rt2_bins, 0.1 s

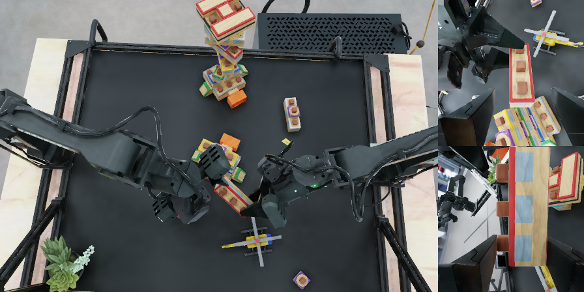R -136 -69 179, -38 82 -43, 61 -13 -79, 43. L -112 5 239, -5 -65 -76, -55 65 -52, 57. Camera -223 -13 959, 28 2 -96, 5 -100 0

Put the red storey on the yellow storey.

0 128 128 128 128 128 128 255 128 125 124 128 128 128 72
